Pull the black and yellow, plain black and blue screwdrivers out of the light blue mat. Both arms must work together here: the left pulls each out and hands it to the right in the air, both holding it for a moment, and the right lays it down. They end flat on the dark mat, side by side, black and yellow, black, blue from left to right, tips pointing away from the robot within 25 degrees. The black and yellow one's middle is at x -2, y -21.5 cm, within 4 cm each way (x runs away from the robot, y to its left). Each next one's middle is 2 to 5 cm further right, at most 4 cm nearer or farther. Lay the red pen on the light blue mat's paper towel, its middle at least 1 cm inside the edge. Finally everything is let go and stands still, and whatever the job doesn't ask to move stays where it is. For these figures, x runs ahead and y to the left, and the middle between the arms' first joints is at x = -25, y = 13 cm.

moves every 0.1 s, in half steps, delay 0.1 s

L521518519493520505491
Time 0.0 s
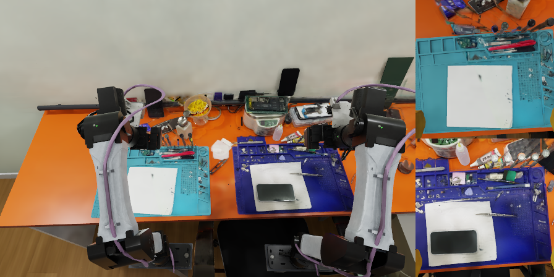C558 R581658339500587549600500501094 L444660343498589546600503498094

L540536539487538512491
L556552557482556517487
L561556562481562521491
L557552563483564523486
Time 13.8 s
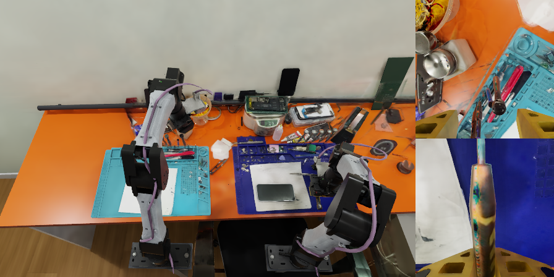C558 R593727323492600499600508498010 L469695381510598516551509415044

R517536506503492492490 L484568472481504507500
R514528502503494492490 L491568479486500504500
R512520498501496494490 L494558489492500501500
R509516493499496494490 L497546496
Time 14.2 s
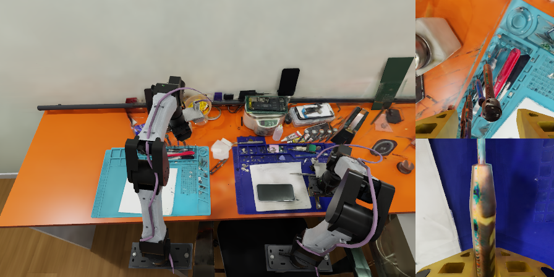C558 R594731324494600501600506500010 L467704378506599509549505413044

R509512493497496494490 L497532496
R507512491497498496490 L497522492
R507512489495498497490 L496518488494498499500
R507512489495498497490 L496516486492498499500
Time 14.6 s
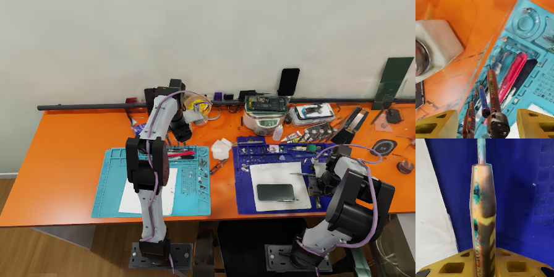C558 R595731325494600502600506500010 L467706379506599511549507413044

R507510489 L496516484490498499500
R505506491 L496516482490498499500
R504502497 L498516484492498499500
L498514486492498499500
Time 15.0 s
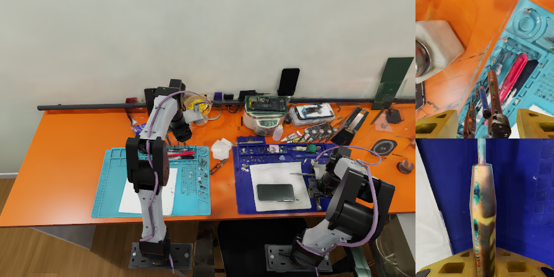C558 R595732323495600500600505501010 L467707378506599510549506413044

L499508492
L499502496
hold
hold
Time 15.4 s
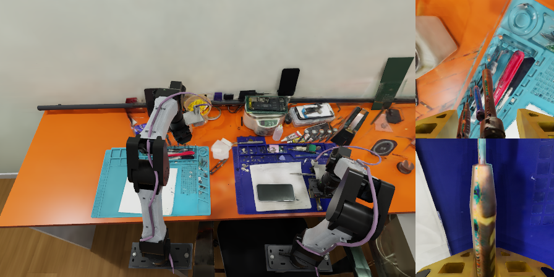C558 R595732323496600500600504501010 L467708377506599508549504413044

hold
hold
hold
L501498504
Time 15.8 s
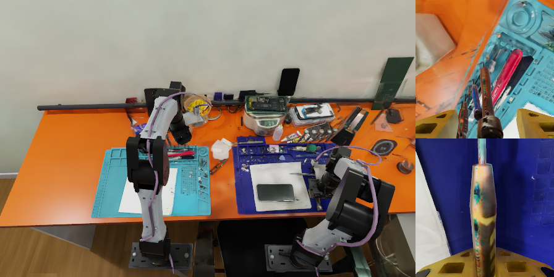C558 R595732323496600500600504501010 L467709377506600507549503413044

L501498504
R500500500500500500514 L499496504502500500460
R500500500500500500514 L497496505502500500460
R500500500500500500512 L497496505502500500477
L499498504502500500486
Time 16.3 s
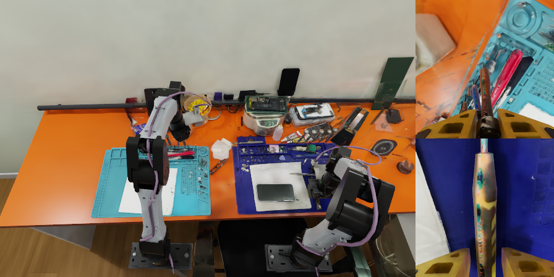C558 R595732323496600500600504501023 L467708377507600507550503413015

R500482500 L499498504502500502486
R500464500 L499498504502500502486
R492440503500502502500 L498488502
R489418510502506502500 L496478503
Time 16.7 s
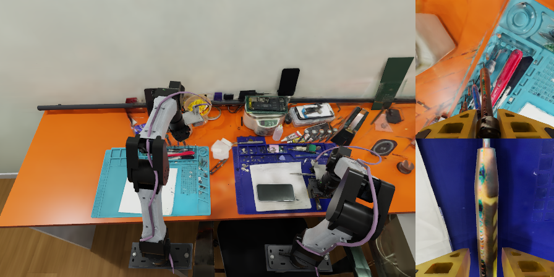C558 R595730323495600498600505501023 L467708377507599507550503413015

R470412516499514506500 L496462501
R450416519493520511500 L494452499
R426428520488528518506 L494442497
R412434520487536522506 L492438489
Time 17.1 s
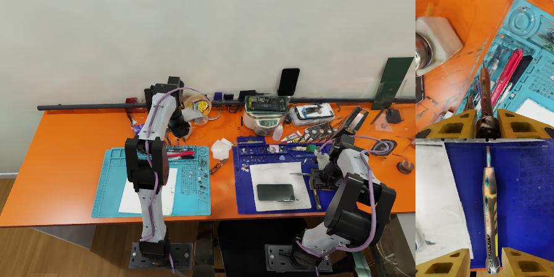C558 R592718329494600500600506496025 L467701379507599510550505414015

R406440521483542526506 L518444467503498492490
R404444523481544527500 L541454448509496481490
R404446523482546529505 L575474425519492465490
R404444523481548527500 L601470430536488453490
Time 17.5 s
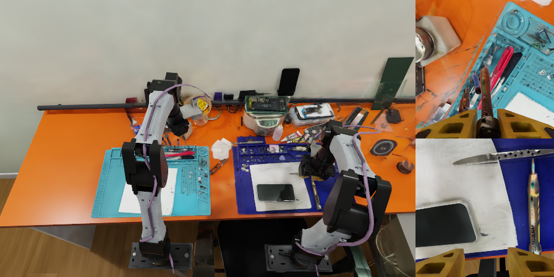C558 R579709336484599497597515479032 L469697372512599509553501415015

R404442523481548527500 L623470441551486445490
R403442526481548527500 L632474460556484440490
R403442526479546527505 L631478472558482439490
R405442525480546529505 L630476478558480438490
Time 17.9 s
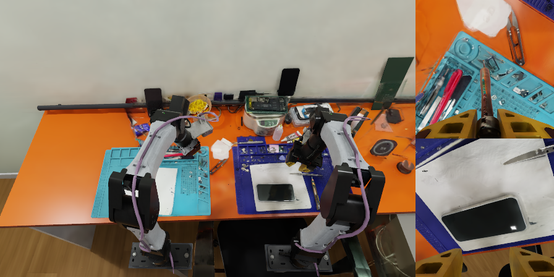C558 R566701343473596496589523460036 L485699356533591527560502420015

R405440527480546529506 L630470478560480435490
R405440525479546527500 L628462476561478433490
R405444525479544527505 L626456479561476431490
R404450523479542525500 L625450481561474431490
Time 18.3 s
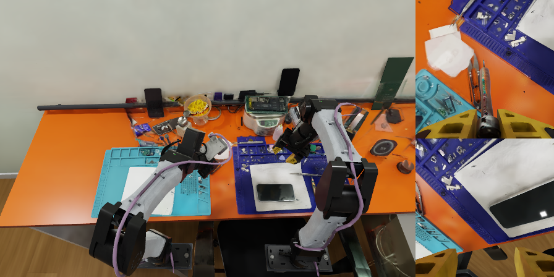C558 R554692350462592497576529443043 L504704344551573545565502424015

R415476514483536523500 L616444494558472436490
R424498508484530518500 L610438505552472440490
R438522502490522514500 L592432526544474452490
R448540501493514509500 L580442535533478463490
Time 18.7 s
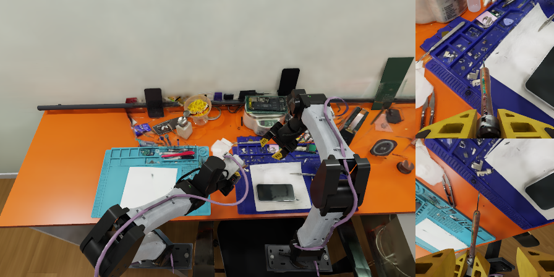C558 R543691353455589496565530431044 L523706338562552559568501427015

R456548502497508506500 L554448537525482474490
R460544505501506506500 L541448531521486479490
R465534509505504505493 L528440524520490481490
R469528508505504505493 L519446518518492483490
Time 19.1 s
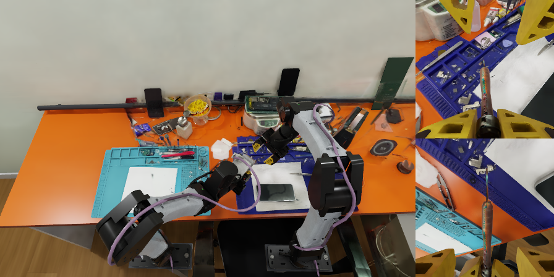C558 R539699351454589494563528428042 L529706341561547564572500431015

R475514508505502503500 L512454513514494486490
R481504507505502503500 L509460509514496488490
R484498504 L511462507513496488490
R488498502 L511462507513496488490
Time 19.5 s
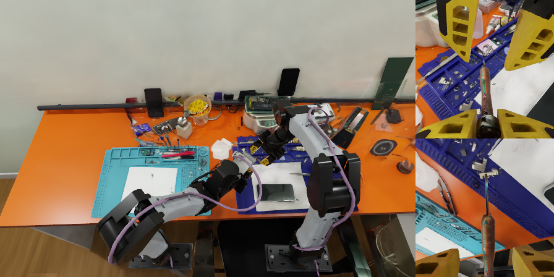C558 R537701353454589496563530428038 L529705342560545566573500432015

R488498498 L509466507511498490490
R488498498 L505472507509498491490
R490498497 L503478506507498493490
R492496499 L502486502
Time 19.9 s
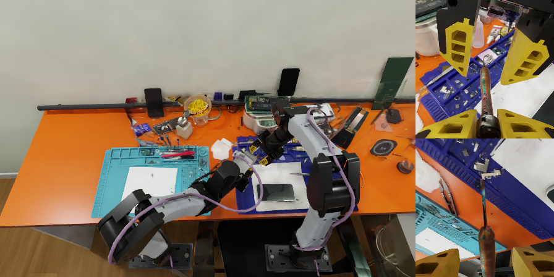C558 R536701352453588496562530428038 L530701343561540568574500433015

R496496499 L500492500
R498496498
R500496500
R500494500
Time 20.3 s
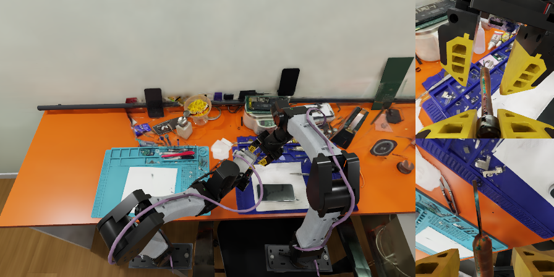C558 R536702352453588496562530428038 L531700343561538569575500433015

R500494500
R500494500 L499504496
R500496500 L500506498
R500496500 L498506498
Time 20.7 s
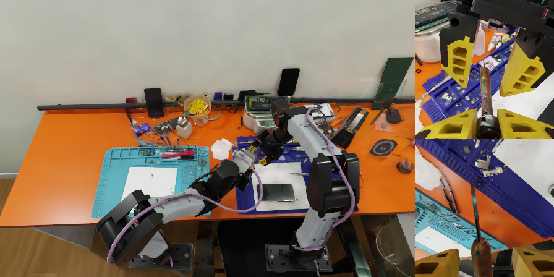C558 R536701352452588496562531428038 L531700343562538569575500433015

L500506498
L500506498
L500506498
L498506498
R500498502500500500462 L498504498
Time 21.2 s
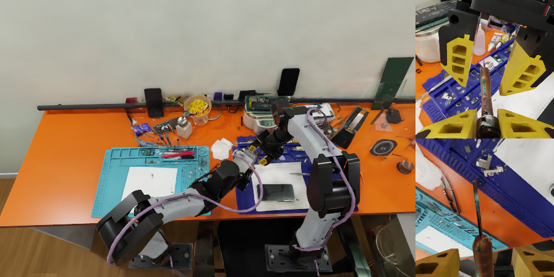C558 R536701352452588497562531428038 L531700343562538569575500433015

R500498502500500500462 L498506498
R498498502500500500483 L500506498
R500498502498502500490 L498504498
R500498502498502500490 L498504498
